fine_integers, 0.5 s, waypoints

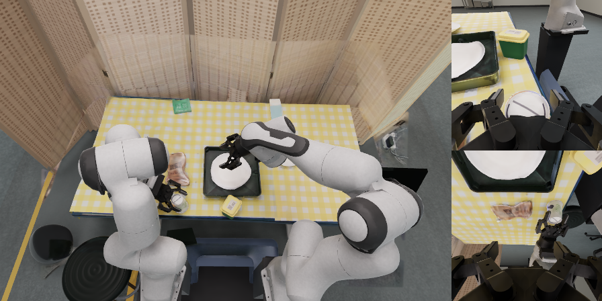R 404 32 258, -3 71 -71, -100 -4 0, 85. L 272 202 62, -20 -85 -50, -97 22 0, 70. Camera -158 17 1255, 51 0 -86, 4 -100 3
40377,3209,25795,-18021,17260,7474,8463,27169,20162,6238,13690,-17144,7898,6985

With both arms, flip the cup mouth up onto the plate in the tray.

40361,3213,25809,-18021,17266,7485,8493,26972,19280,5570,13736,-17137,7944,5102
